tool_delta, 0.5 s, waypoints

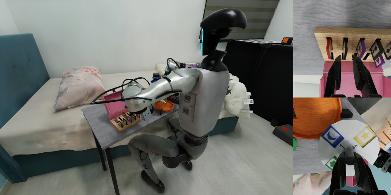R 79 355 673, -40 85 -34, -11 -41 -91, 15. L -76 425 568, -23 94 25, -74 -1 -68, 20. Camera 563, 0 49 87, 100 0 0

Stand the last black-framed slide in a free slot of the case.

R500500500500500500485 L493474483503499500501
